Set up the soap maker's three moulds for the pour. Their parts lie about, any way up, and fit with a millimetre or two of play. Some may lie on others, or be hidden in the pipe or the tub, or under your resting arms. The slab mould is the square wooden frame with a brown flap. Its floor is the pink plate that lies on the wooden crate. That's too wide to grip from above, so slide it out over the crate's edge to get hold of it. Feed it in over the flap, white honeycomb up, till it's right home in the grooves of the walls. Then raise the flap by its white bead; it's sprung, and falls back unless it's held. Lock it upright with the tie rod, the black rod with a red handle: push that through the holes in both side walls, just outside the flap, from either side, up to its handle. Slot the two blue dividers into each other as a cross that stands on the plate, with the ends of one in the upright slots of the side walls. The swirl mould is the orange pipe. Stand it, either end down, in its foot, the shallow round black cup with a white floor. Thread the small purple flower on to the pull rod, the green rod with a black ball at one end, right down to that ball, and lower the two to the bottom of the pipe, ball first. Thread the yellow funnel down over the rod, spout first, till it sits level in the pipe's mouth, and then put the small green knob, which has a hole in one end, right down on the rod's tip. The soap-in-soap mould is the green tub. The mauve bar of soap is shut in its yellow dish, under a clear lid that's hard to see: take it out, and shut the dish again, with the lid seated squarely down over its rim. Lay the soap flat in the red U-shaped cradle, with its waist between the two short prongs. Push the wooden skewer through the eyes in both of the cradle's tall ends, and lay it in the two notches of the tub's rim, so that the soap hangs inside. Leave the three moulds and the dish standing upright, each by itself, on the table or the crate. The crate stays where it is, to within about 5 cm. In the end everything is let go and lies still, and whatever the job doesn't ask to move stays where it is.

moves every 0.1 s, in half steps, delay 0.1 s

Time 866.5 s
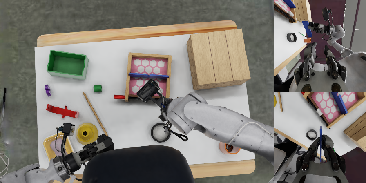C580 R531801289482597518572500570006e614734247 L489780260587501550501400500025e386721206

R476496569500538500494e455502541
R476500569500536500494e451498543
R475504573502536500494
R474508570502536500494
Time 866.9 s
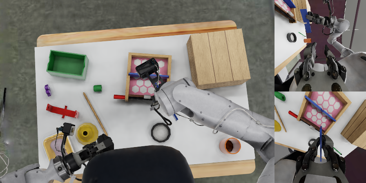C580 R527802304489597522590500544006e603736254 L489780260587501550501400500025e386721206

R474508570502536500494
R474510570502538502494
R474510570502536502494
R476510563502532500494
